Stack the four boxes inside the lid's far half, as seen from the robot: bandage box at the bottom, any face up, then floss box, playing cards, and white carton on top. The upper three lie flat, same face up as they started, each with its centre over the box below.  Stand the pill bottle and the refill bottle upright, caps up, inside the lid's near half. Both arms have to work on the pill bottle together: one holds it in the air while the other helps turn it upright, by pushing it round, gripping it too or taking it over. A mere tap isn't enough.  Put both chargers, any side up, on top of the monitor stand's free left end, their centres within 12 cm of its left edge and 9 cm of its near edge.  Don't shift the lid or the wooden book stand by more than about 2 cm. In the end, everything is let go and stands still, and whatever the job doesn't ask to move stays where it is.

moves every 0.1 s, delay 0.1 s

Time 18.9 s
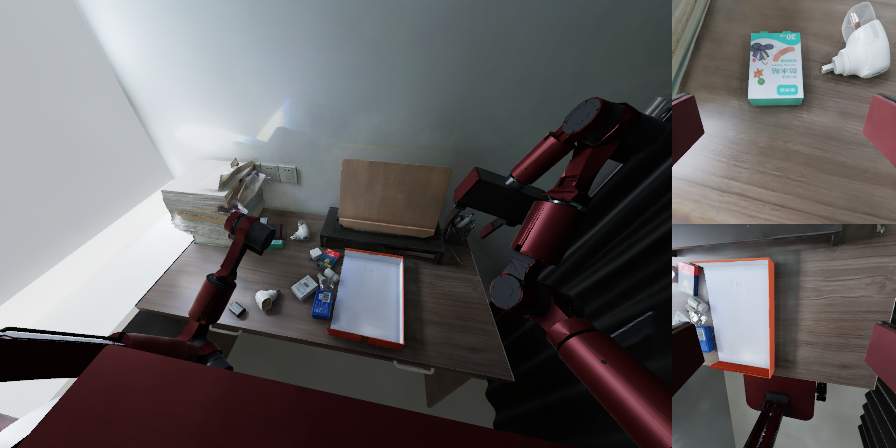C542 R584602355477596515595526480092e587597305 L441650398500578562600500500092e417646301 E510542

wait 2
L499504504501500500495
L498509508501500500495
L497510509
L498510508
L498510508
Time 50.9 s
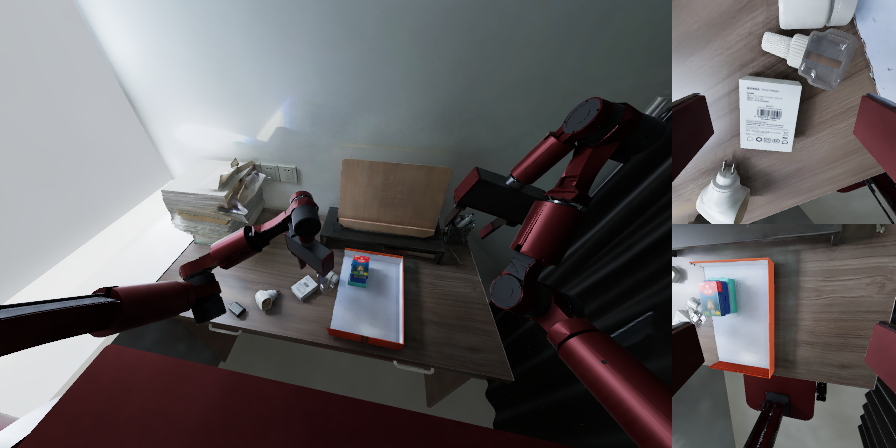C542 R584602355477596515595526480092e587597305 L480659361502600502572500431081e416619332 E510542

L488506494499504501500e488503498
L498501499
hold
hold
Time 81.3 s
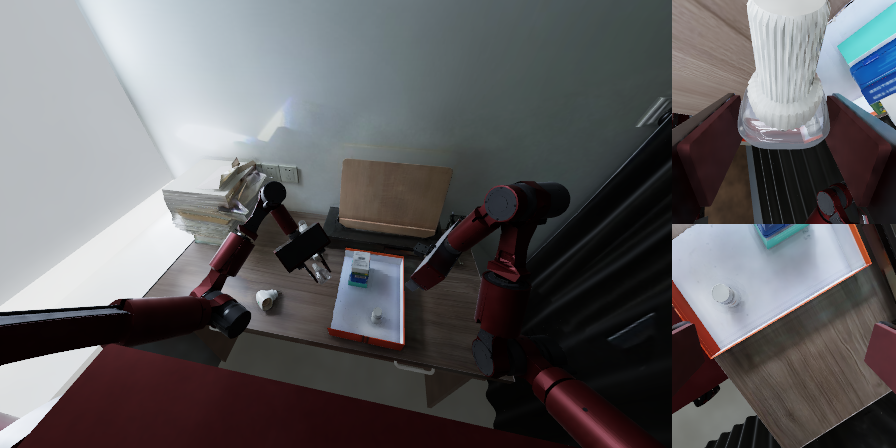C542 R556626338486596524569492572091e581625288 L491656358552576461580474554045e423629321 E510542

L504507509519514492500e485504499
L504507508520515492500e484505498
L505507507521517493500e483504499
L506507505522519493500e483504499
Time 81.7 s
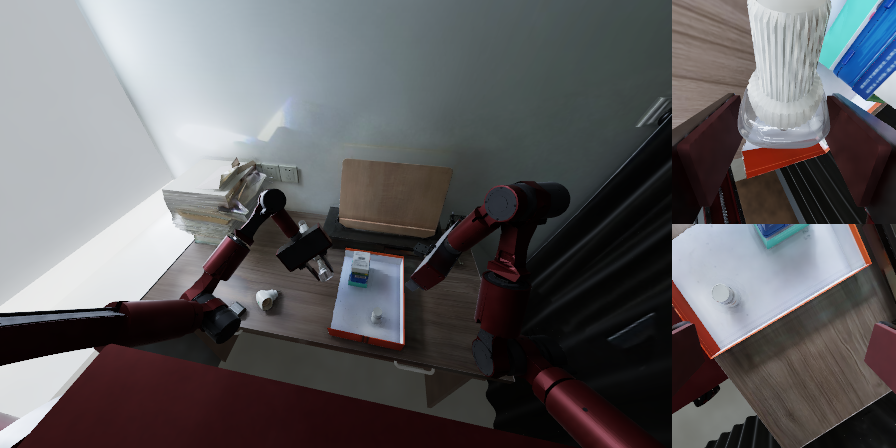C542 R556626338486596524569492572091e581625288 L494658362554579472584451524045e417631321 E510542

L507507503521520492500e483505498
L508507501522520492500e482505497
L508506498522521493500e482504497
L509507495522523493500e481504497
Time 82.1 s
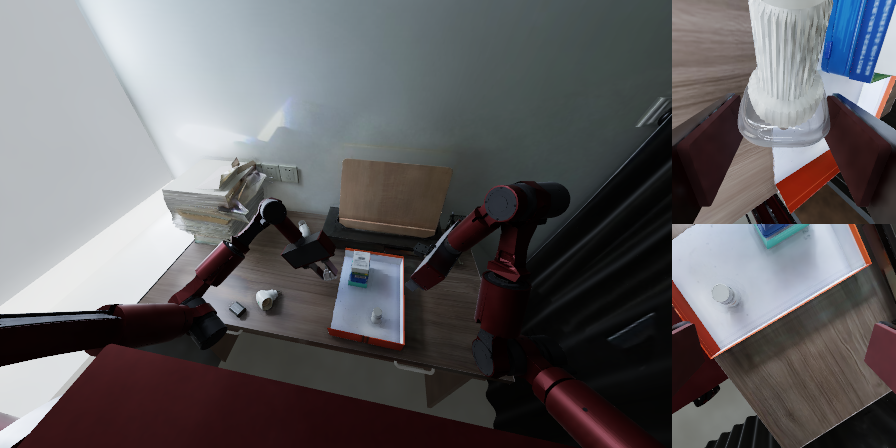C542 R556626338486596524569492572091e581625288 L497661363557580482577440479045e410633320 E510542

L510506493522523493500e481504497
L509505490522522493500e481504496
L509505487521522493500e482504496
L510505485520522493500e483503496
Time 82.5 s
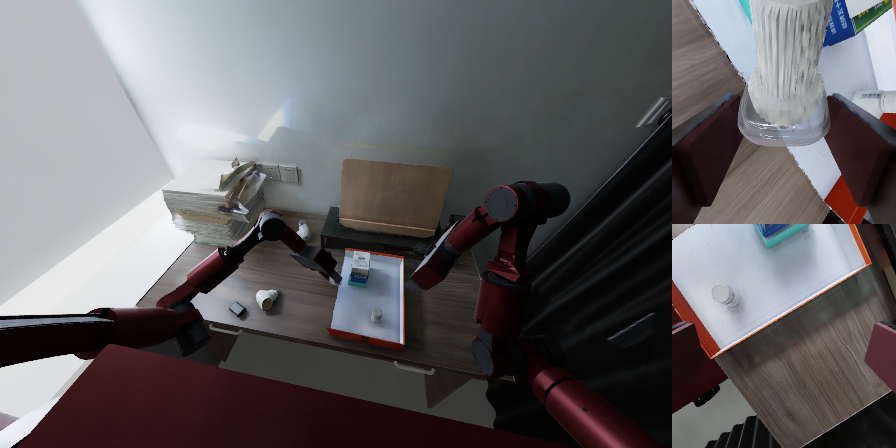C542 R556626338486596524569492572091e581625288 L502663359561578488555447435045e402634319 E510542

L510504483519522493500e484502497
L509504480518521494500e484501497
L508504480517520494500e485501497
L508504479516519494500e486502496
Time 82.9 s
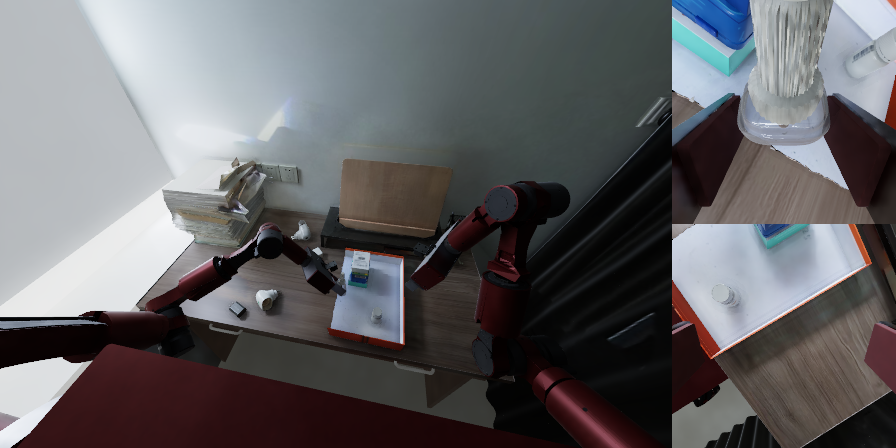C542 R556626338486596524569492572091e581625288 L506665351566574490524466409045e395635318 E510542

L507503479514517494500e487501496
L506502479513516494500e487501496
L505501480512514495500e489501496
L504501482510512495500e490501497
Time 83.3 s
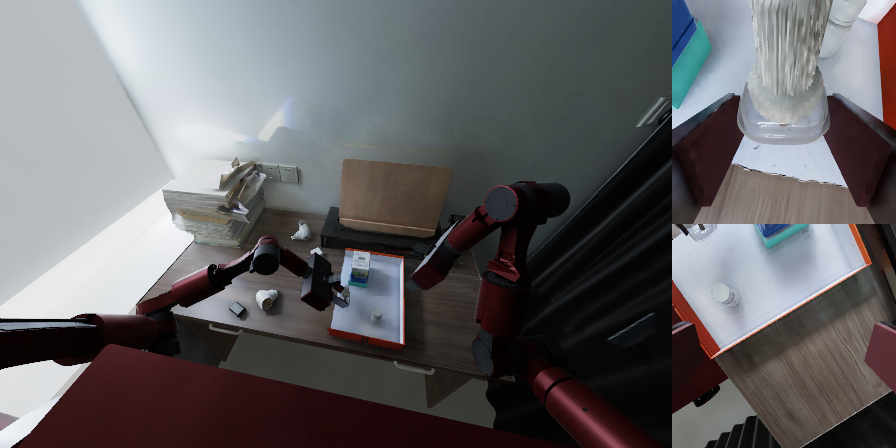C542 R556626338486596524569492572091e581625288 L509666342570570488496486401045e390636317 E510542

L503501485508510496500e491500497
L502501488506507497500e493500498
L501500492504505498500e495500498
L500500495503503499500e497500499
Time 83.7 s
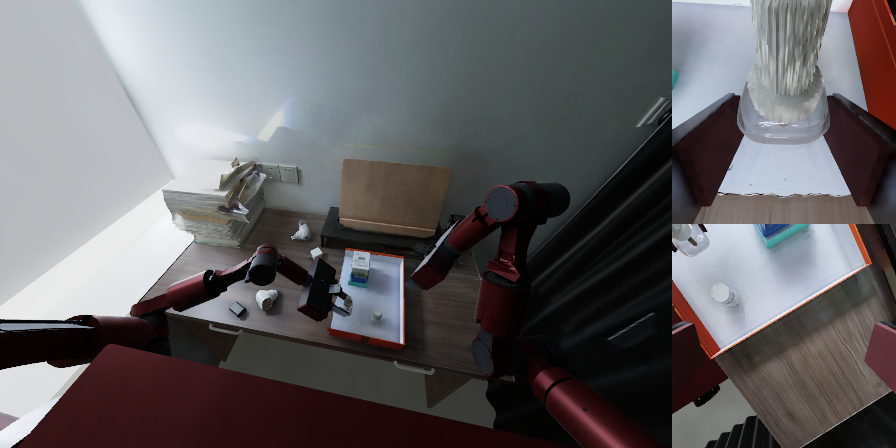C542 R556626338486596524569492572091e581625288 L510666336572567486482498402045e387636316 E510542

L500500498e498500499
hold
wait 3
L501506500
L501511499
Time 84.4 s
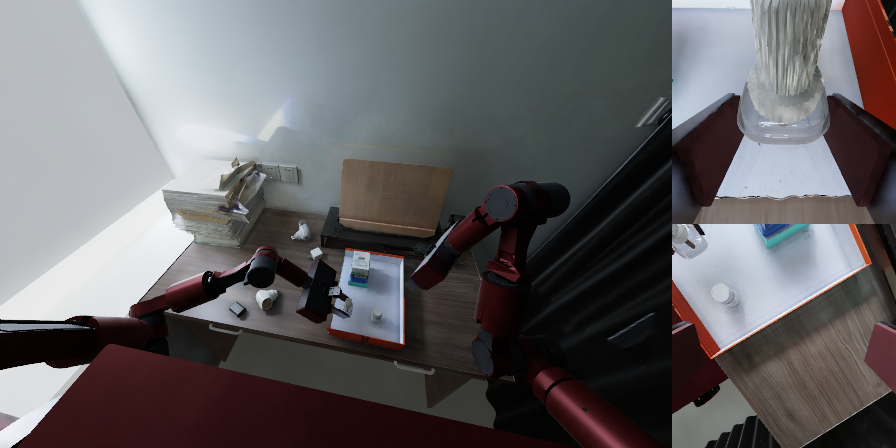C542 R556626338486596524569492572091e581625288 L510667335573567486480500402045e387637315 E510542

L501513499499500500500
L501510500e509512486
L500507500e510513484
L501503499499500499519
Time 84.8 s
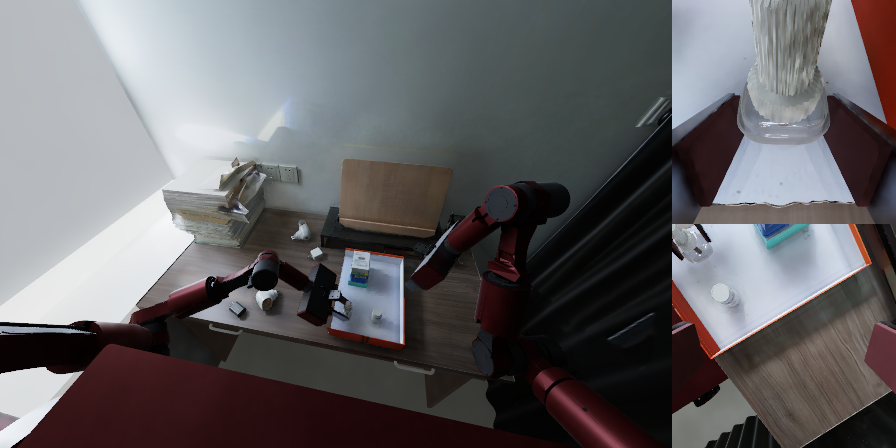C542 R556626338486596524569492572091e581625288 L510671335573567485480500402045e388639312 E510542

L500501500500500500519
L500500499500500500506
hold
hold
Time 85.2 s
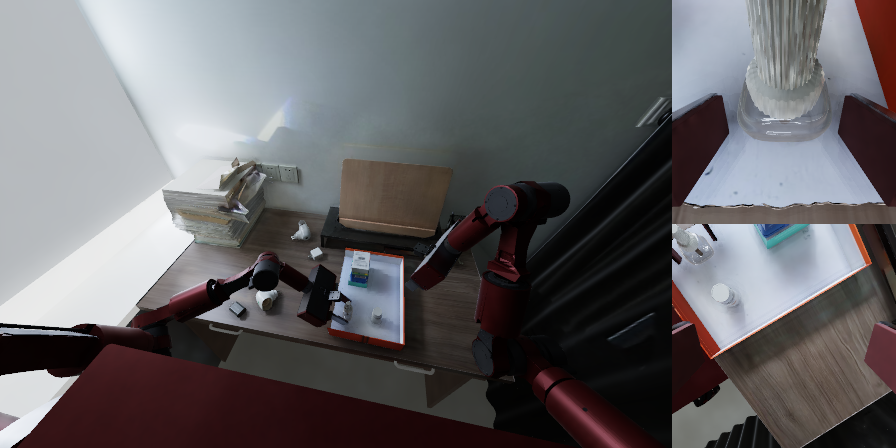C542 R556626338486596524569492572091e581625288 L510672335573567485480500402063e388640311 E510542

hold
L491476502
L483453504
L480446505
L479447505
L488470504
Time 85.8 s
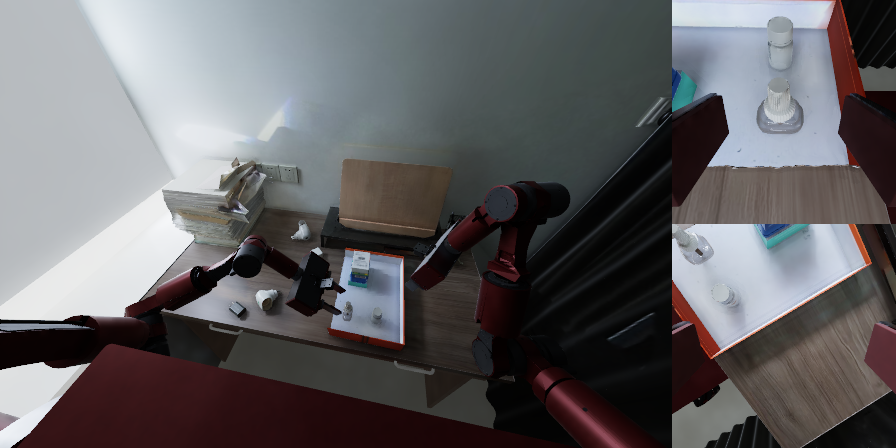C542 R556626338486596524569492572091e581625288 L504654336573566484480499402063e385636316 E510542

L497492502e502499501
Le503502498
hold
hold
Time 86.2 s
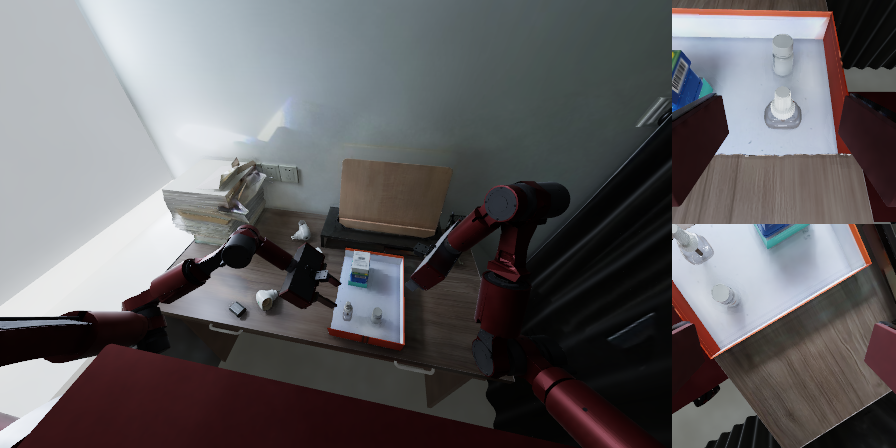C542 R556626338486596524569492572091e581625288 L502649337573567485480500402063e383633318 E510542

hold
L499503508499498502500e502497504
L496512528498491508500e504489513
L490520553497483514500e507479524
L482524573496477517500e508470530
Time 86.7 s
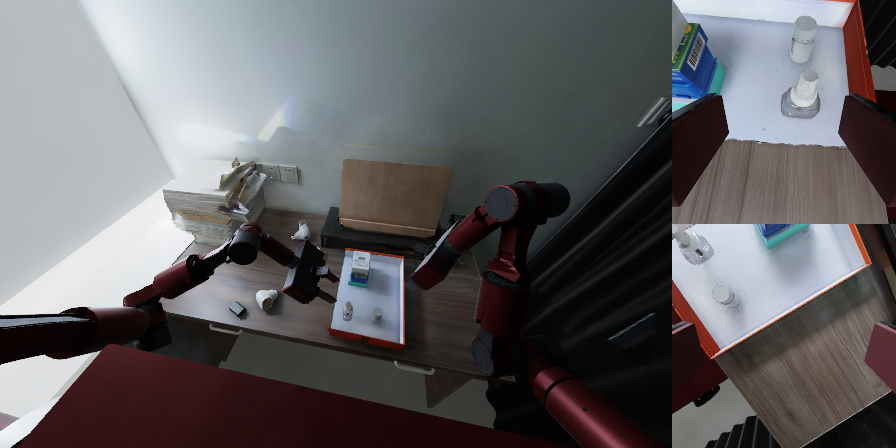C542 R556626338486596524569492572091e581625288 L500653345568572490490496401063e385630322 E510542

L474521586497472518500e509465533
L467512589499470518500e510462532
L463503582501472515500e509463528
L468497564502477511500e506470520
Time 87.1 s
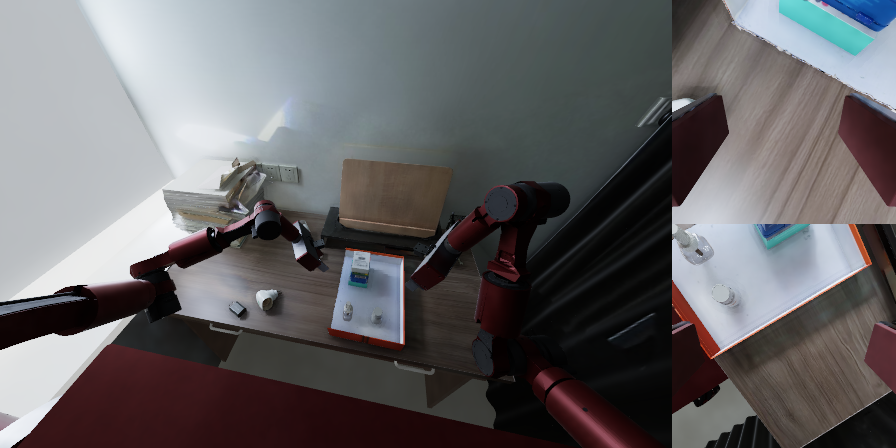C542 R556626338486596524569492572091e581625288 L489662381547588511533494406063e388617334 E510542

L478496541502485507500e504480513
L492497516501495502500e502492505
L499498502
hold
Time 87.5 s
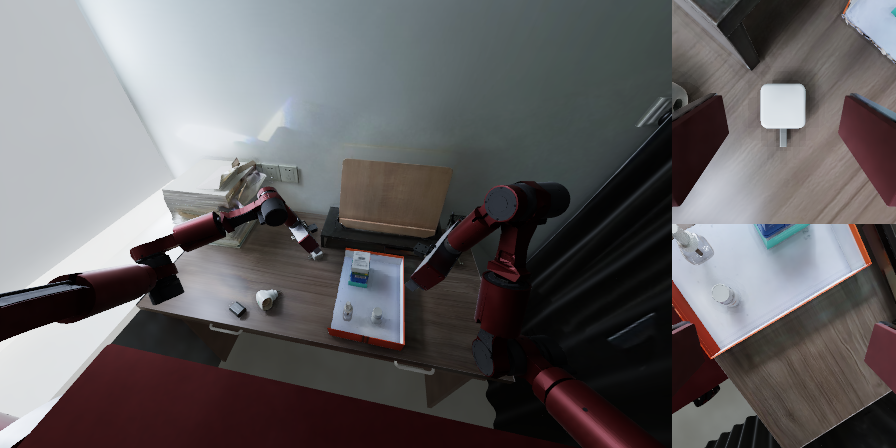C542 R556626338486596524569492572091e581625288 L482661396536591521550500413063e390609339 E510542

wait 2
L501505501
L502511502
L503513502e511514493
L503513501e513517491
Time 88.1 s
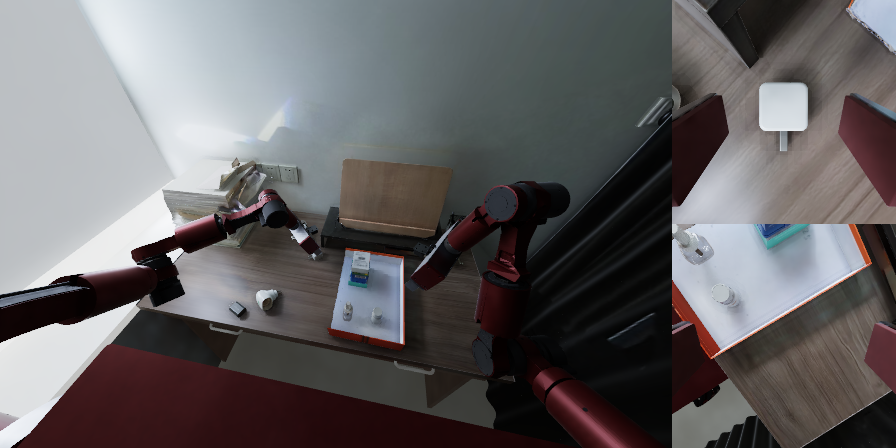C542 R556626338486596524569492572091e581625288 L482664396536591521550500413063e391610338 E510542

L503514500500499501500
L501508501
L501508501
L502511501
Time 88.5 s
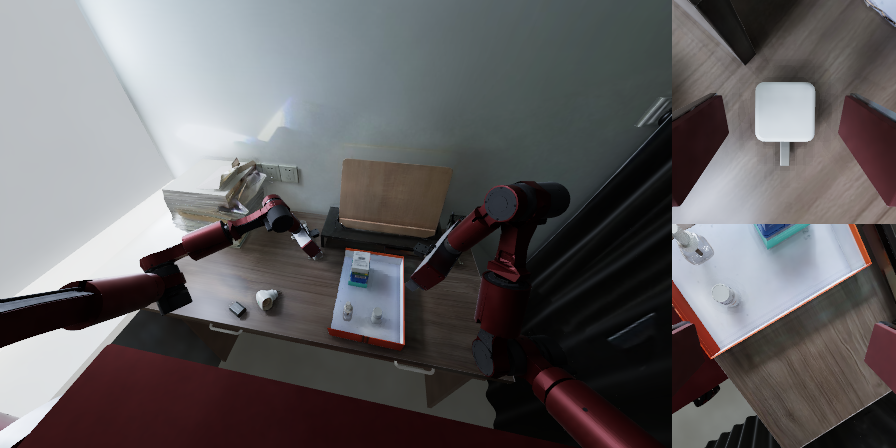C542 R556626338486596524569492572091e581625288 L483668397535591521551500414063e394615336 E510542

L502511501e508510494
L502509501e508510493
L502508500
L501504500500500500495
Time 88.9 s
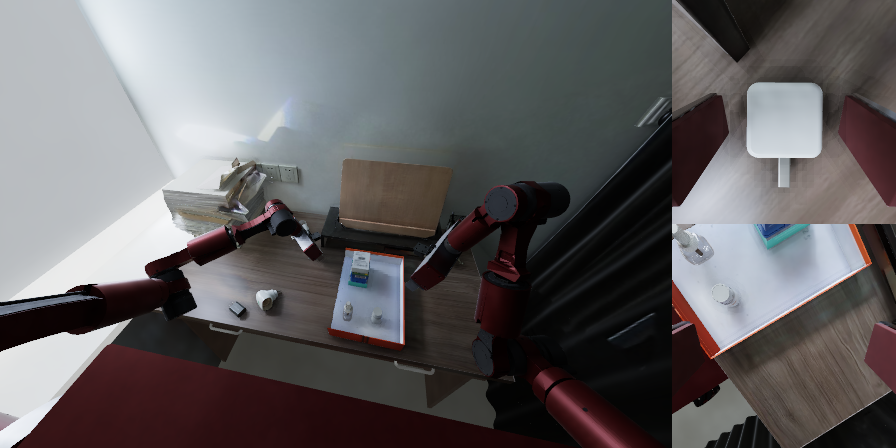C542 R556626338486596524569492572091e581625288 L484673397535591521551500414063e397618334 E510542

L501501500500500500495
L501499500500500500490
L500499500500500500490
L500500500500500500490
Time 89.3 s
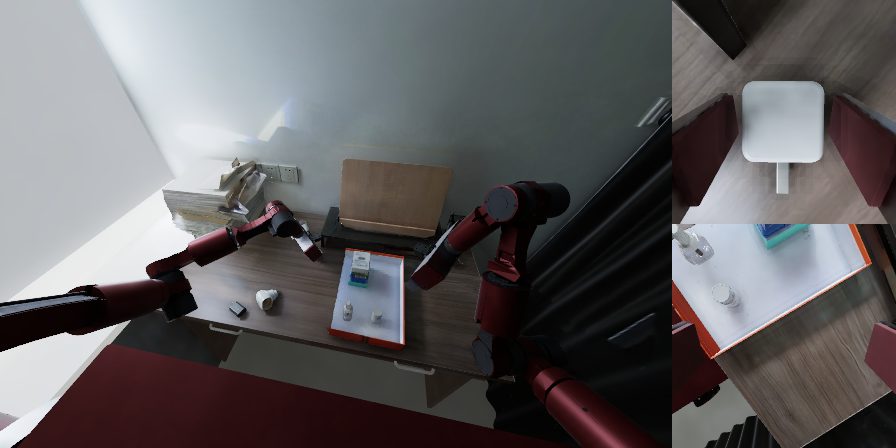C542 R556626338486596524569492572091e581625288 L484674397535591521551500414051e397618334 E510542

L500500500500500500490
L500499500500500500490
L500499500500500500490
L500500500500500500490
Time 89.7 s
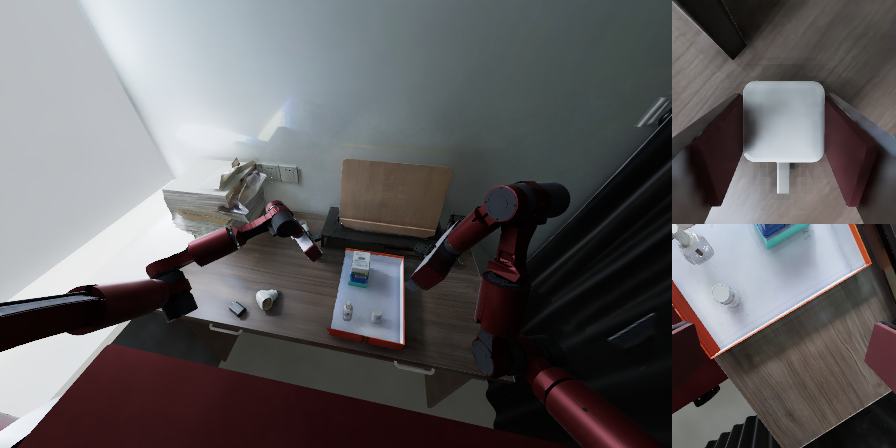C542 R556626338486596524569492572091e581625288 L484674397535591521551500414038e397618334 E510542

L500500500500500500495
L500499501500500500495
L496475498500500500495
L492451495500500500505
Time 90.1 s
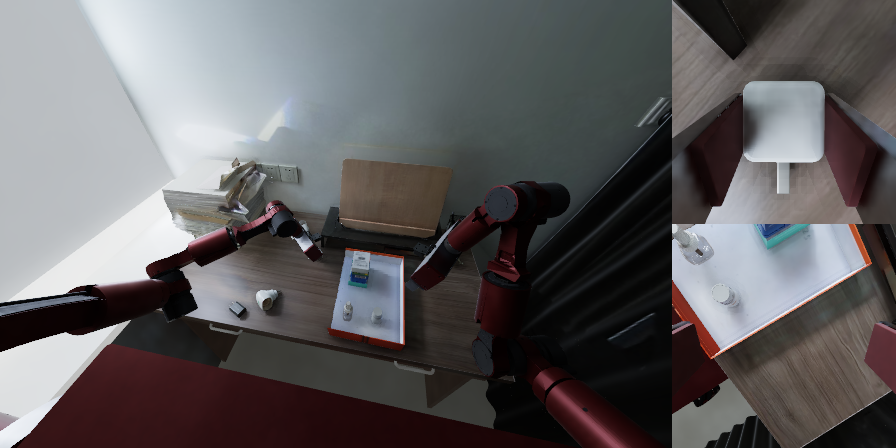C542 R556626338486596524569492572091e581625288 L484672396535591521550500414038e397618334 E510542

L511449495
L532457495
L525474496
L507492499
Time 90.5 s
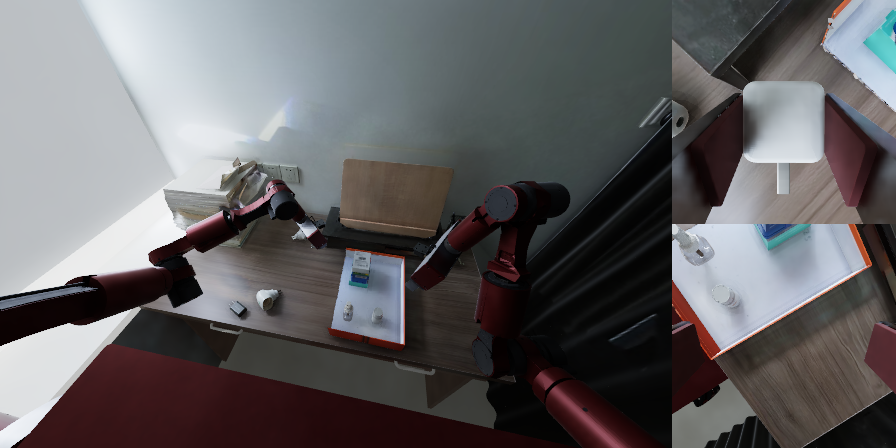C542 R556626338486596524569492572091e581625288 L490653394536591521550500414038e400611339 E510542

hold
hold
hold
L504498507500496500500e508499500
L516496523500486499500e530498501
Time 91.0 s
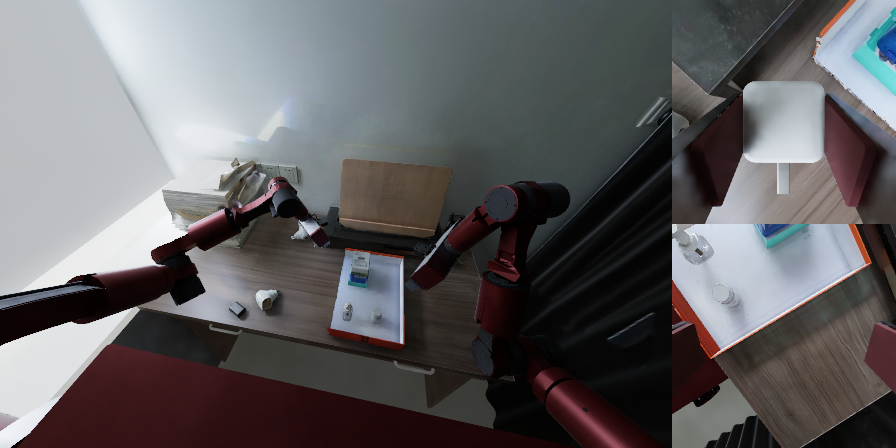C542 R556626338486596524569492572091e581625288 L491653395535591521552500414038e404610339 E510542

L530493536501475499500e554495499
L537491536501470499500e568491496
L540491526500471499500e572487492
L533494513500476500500e560486490
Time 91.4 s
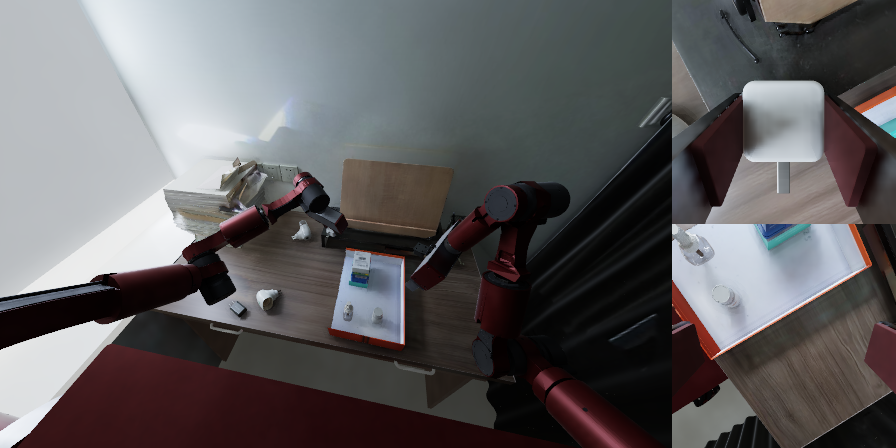C542 R556626338486596524569492572091e581625288 L502651409525591533580500440038e423608338 E510542

L522496505500486501500e538489492
L511497500500496500500e516494497
L503498499
hold
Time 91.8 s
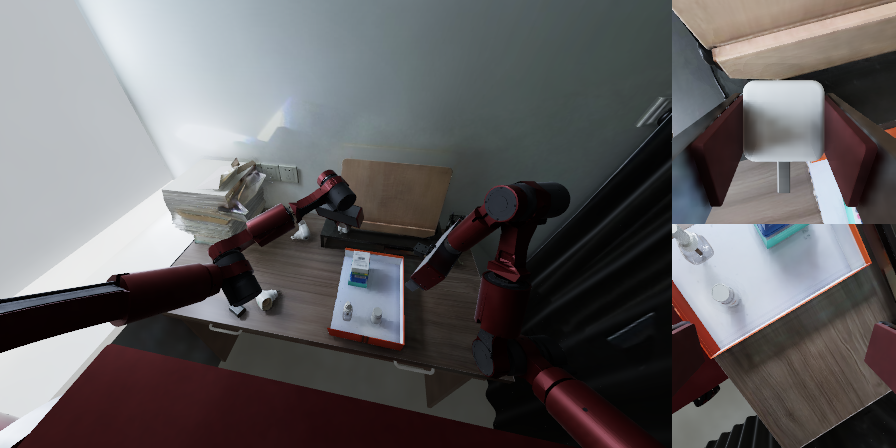C542 R556626338486596524569492572091e581625288 L511649411519591537589499455038e439604335 E510542

hold
hold
L501505501
L501511501
L501511500
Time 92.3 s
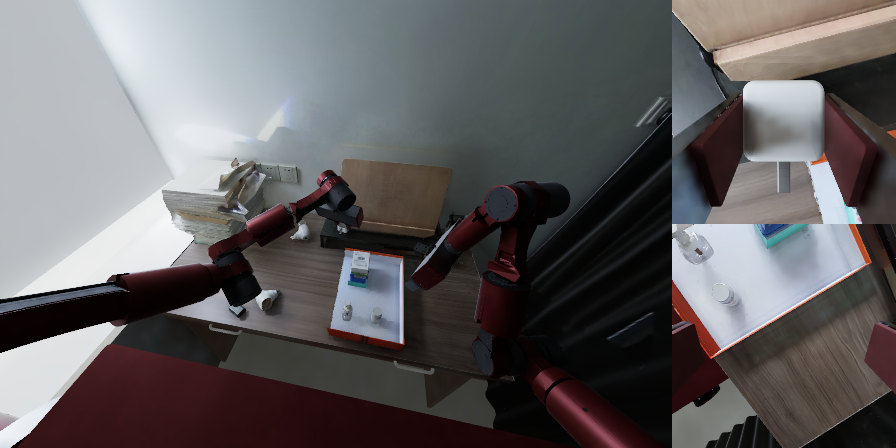C542 R556626338486596524569492572091e581625288 L510650411519591537589500455038e438605335 E510542

L500508500
L500507500
L500504499500500500518
L500501500500500500518
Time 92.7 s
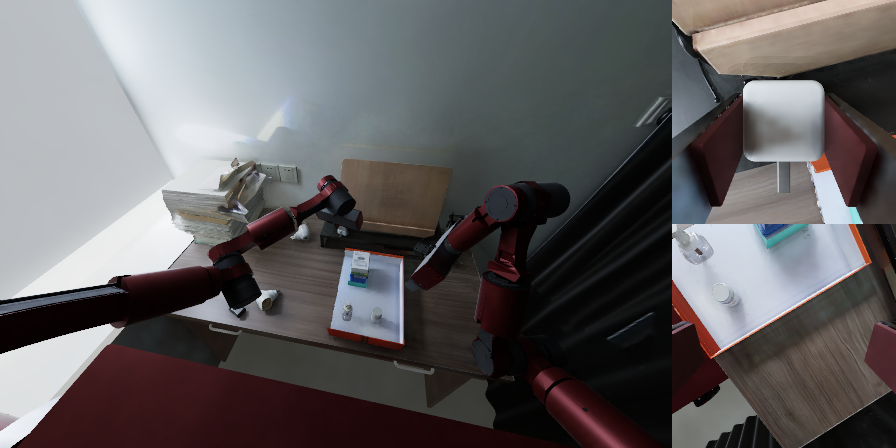C542 R556626338486596524569492572091e581625288 L510654411519591537589499455044e438606334 E510542

hold
hold
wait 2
L498475495
L496451491
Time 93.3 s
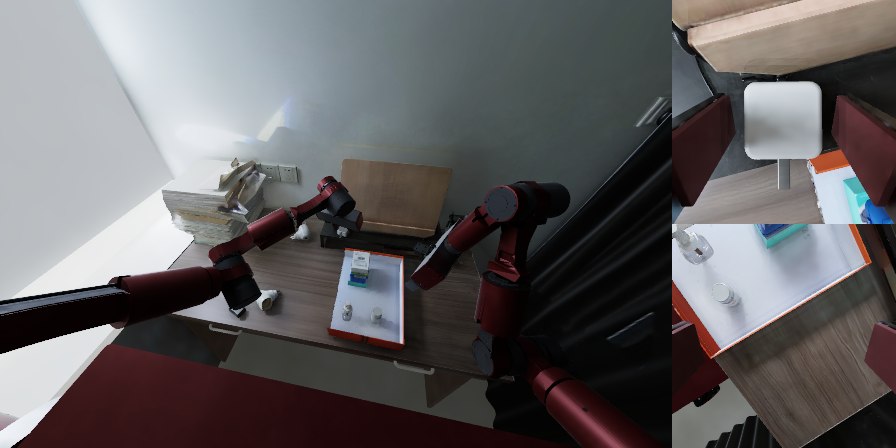C542 R556626338486596524569492572092e581625288 L510653410519591537589500455056e438606334 E510542

L498468496
L500493500
hold
hold
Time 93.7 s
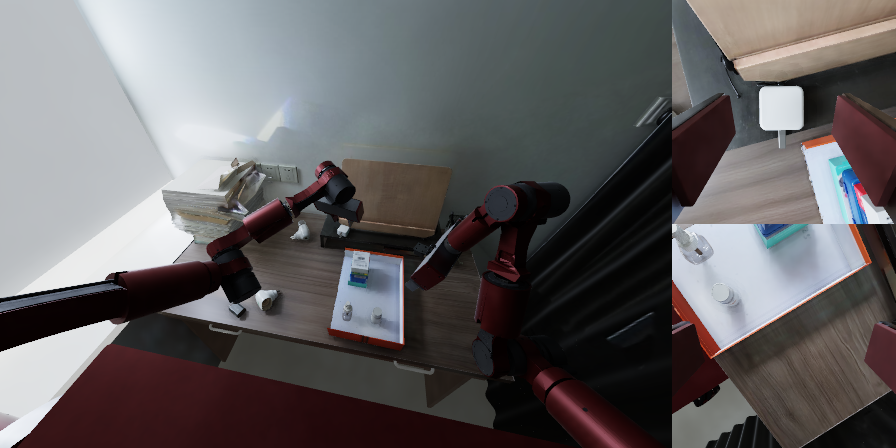C542 R556626338486596524569492572092e581625288 L510642409519591538589500455055e438603336 E510542

hold
L499500499e501501499
L496502496501498501500e501507495
L493504491502496502500e502516490
L488506486503494502500e502525484
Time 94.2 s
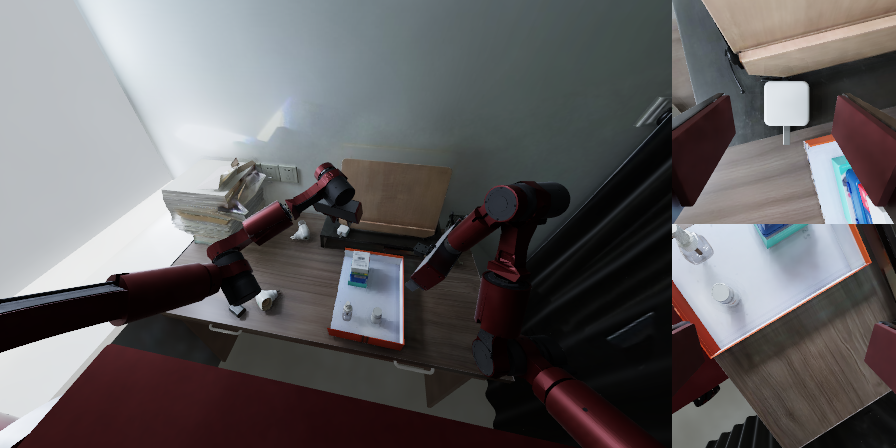C542 R556626338486596524569492572092e581625288 L508643408517590539590501457056e438606334 E510542

L482506483504491501500e502532478
L475507480504487500500e502536473
L467507476504483500500e502538468
L457506472504479499500e502539463
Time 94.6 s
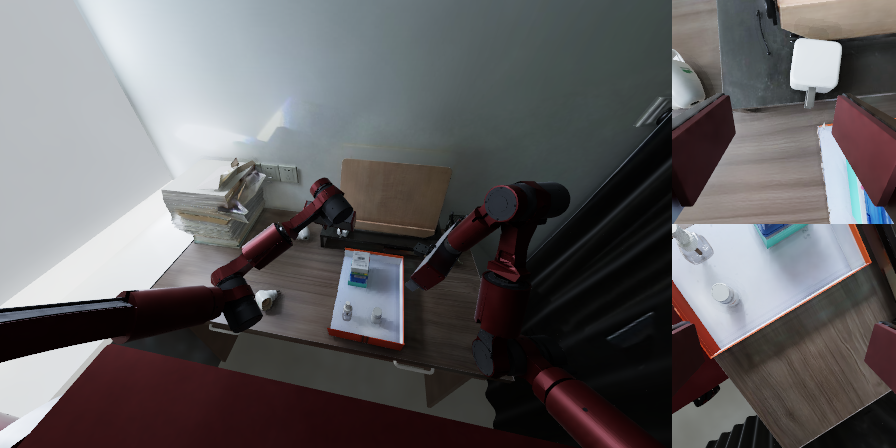C542 R556626338486596524569492572092e581625288 L499645401509588547596504473056e439620324 E510542

L446507466503476498500e502540457
L438509460501473497500e502538454
L430511452500469496500e501535451
L426514445499466496500e500532450
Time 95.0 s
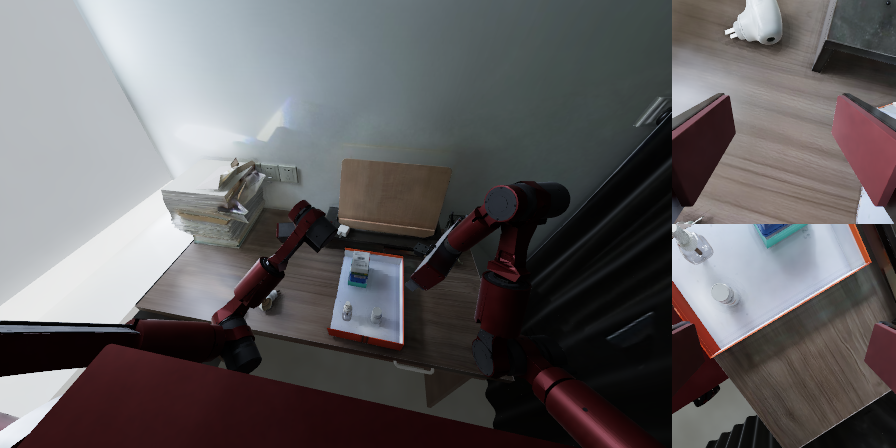C542 R556626338486596524569492572092e581625288 L474647386494586551599500512056e439636306 E510542

L426516438498466497500e500527450
L429516433496467497500e500522452
L437516434495469497500e500517457
L447514437496472498500e500513461
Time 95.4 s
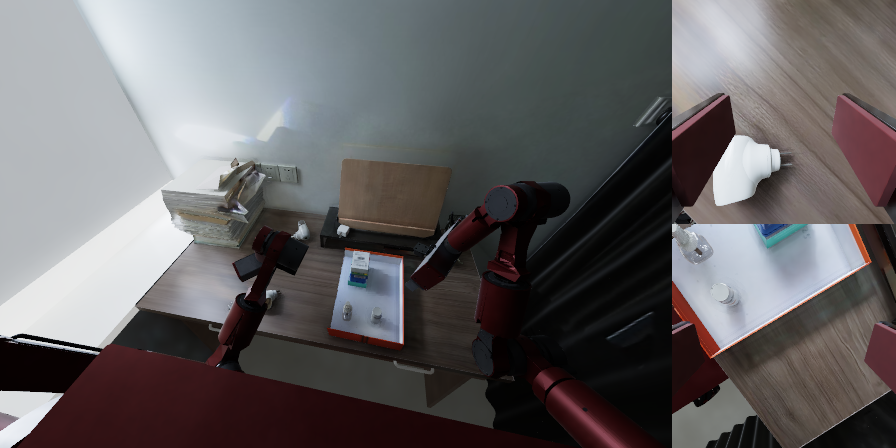C542 R556626338486596524569492572092e581625288 L442653361475588540581497559056e439647287 E510542

L457511443496476498500e500510467
L471508458496483498500e500506477
L484505475498490499500e500503487
L494502490499496500500e500501494
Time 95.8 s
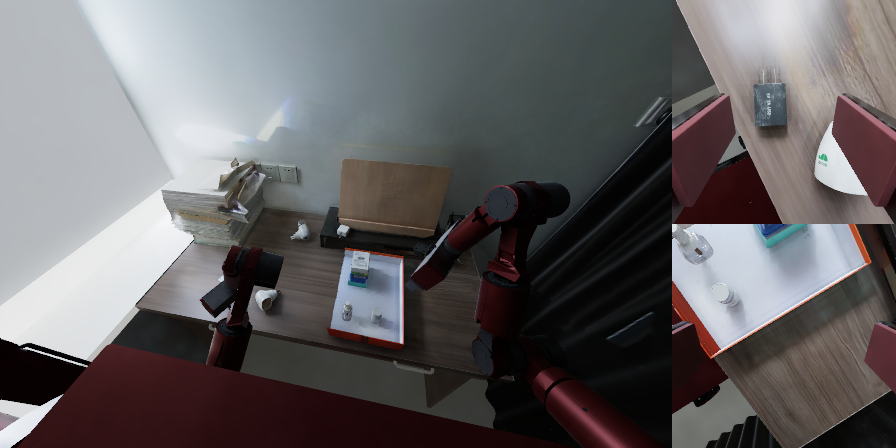C542 R556626338486596524569492572092e581625288 L425657341467591526559498581056e438651275 E510542

L499500498
hold
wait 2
L499506500
L498512501
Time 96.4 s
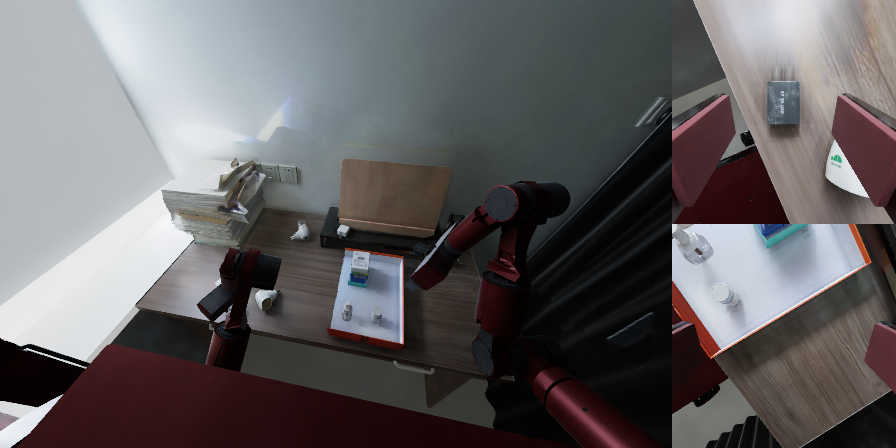C542 R556626338486596524569492572092e581625288 L424658339467591524557499582056e438651273 E510542

L497514501
L497513501
L497513501
L498513501
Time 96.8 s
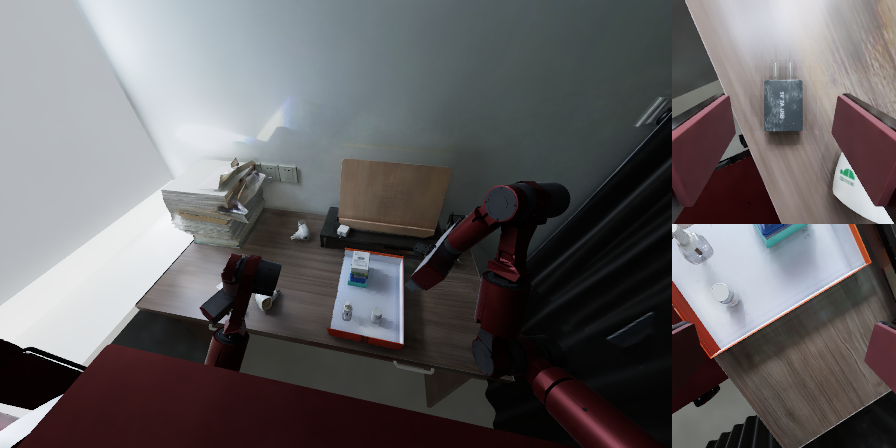C542 R556626338486596524569492572092e581625288 L423664339467591524557499582056e437653269 E510542

L498513501
L498508501
L498508501
L498512501
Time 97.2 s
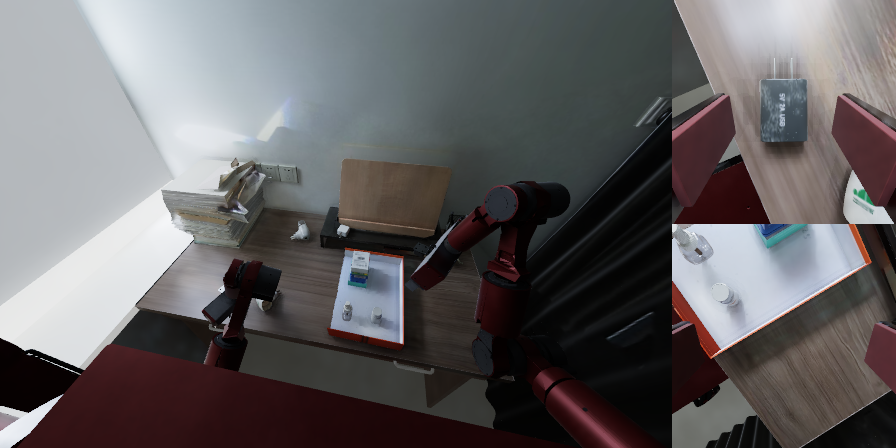C542 R556626338486596524569492572092e581625288 L422668340467591524557499582056e435654266 E510542

L498511501
L499508501
L499508501
L499504500501500500495
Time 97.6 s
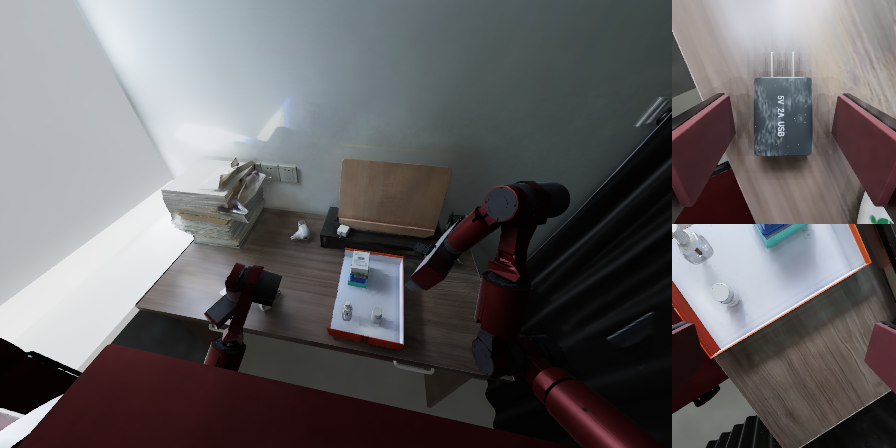C542 R556626338486596524569492572092e581625288 L422673341467591524557499582056e433654264 E510542

L499500500501500500495
L500500500500500500490
L500500500500500500490
L500500500500500500490
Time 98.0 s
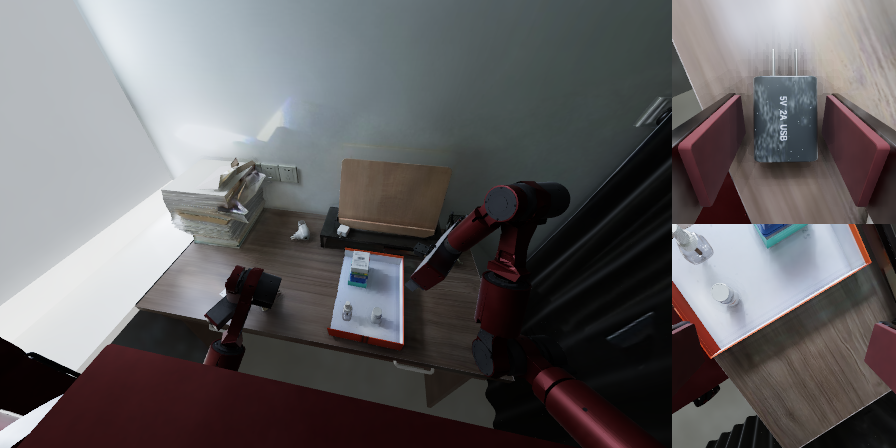C542 R556626338486596524569492572092e581625288 L422674340467591525557499582043e433655263 E510542

L500499501500500500490
L500499501500500500490
L500500500500500500490
L500500500500500500490
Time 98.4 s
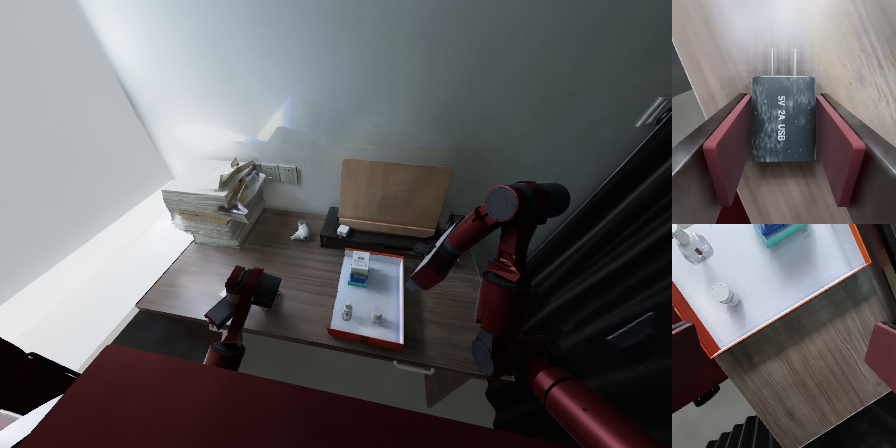C542 R556626338486596524569492572092e581625288 L422674340467591525557499582032e433655263 E510542

L500499500500500500495
L500499500500500500495
L504476497500500500495
L508452495500500500505
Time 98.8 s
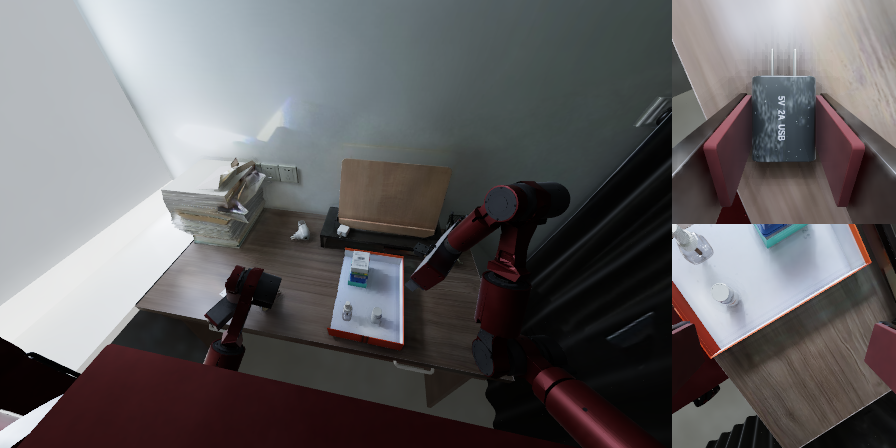C542 R556626338486596524569492572092e581625288 L422672340466591524557499582032e434654265 E510542

L518449511
L525455526
L516474518
L504492505
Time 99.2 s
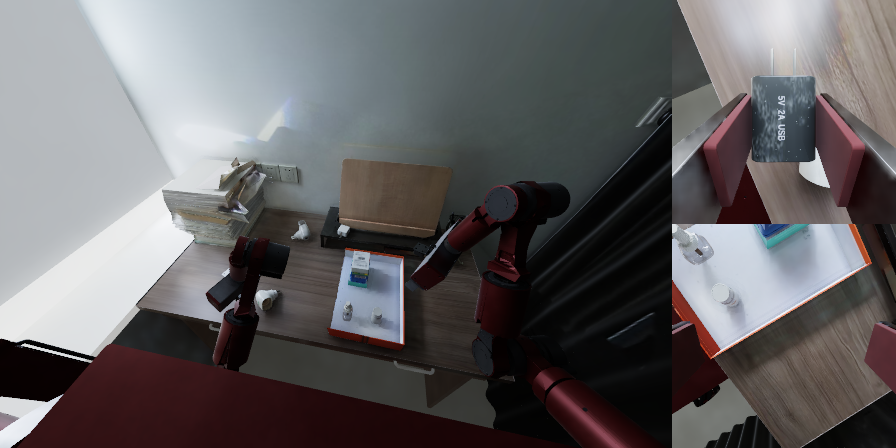C542 R556626338486596524569492572092e581625288 L429654345467591525557498582032e442648279 E510542

hold
hold
hold
L503498506500502501500e500498503
L510497520501507502500e501496510
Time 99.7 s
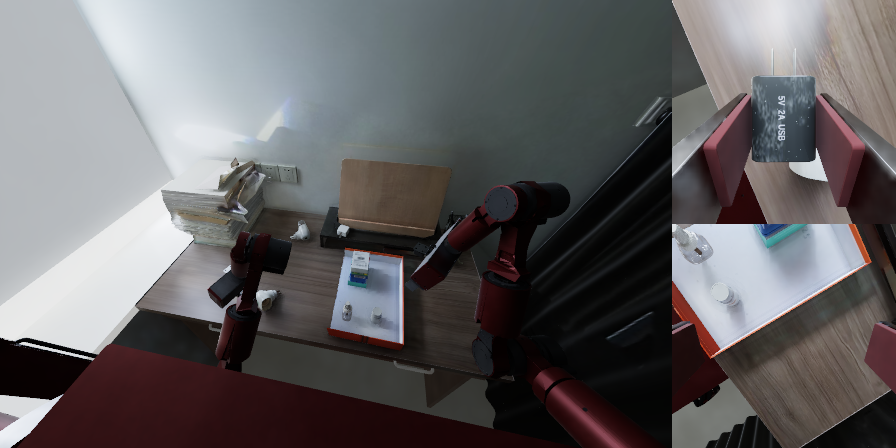C542 R556626338486596524569492572092e581625288 L430653345467591525557499582032e443647282 E510542

L521495539502515502500e501492518
L531493554502521503500e502488527
L541491564502525504500e503483533
L550492571501528505500e503479539
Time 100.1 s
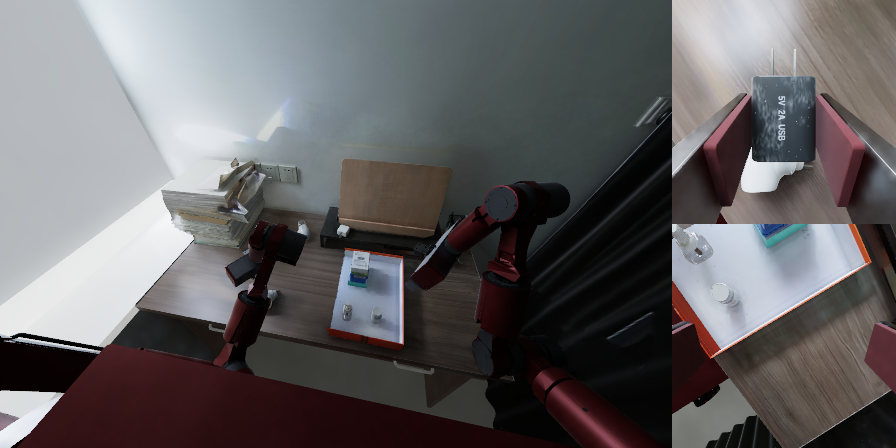C542 R556626338486596524569492572092e581625288 L441651363470589535576500565032e444643290 E510542

L556493572500530504500e503475541
L558494569500530502500e502471542
L559496563499529501500e502469541
L556499554498526500500e502466538
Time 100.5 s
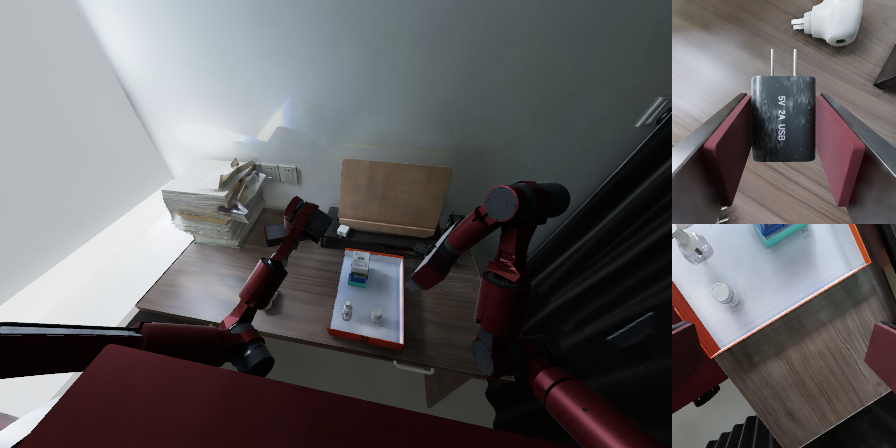C542 R556626338486596524569492572092e581625288 L466649392484588545597505525032e445632306 E510542

L551499547497523498500e502465536
L544500537496520498500e502466531
L537499529497517497500e501469526
L528497523498512496500e500474520
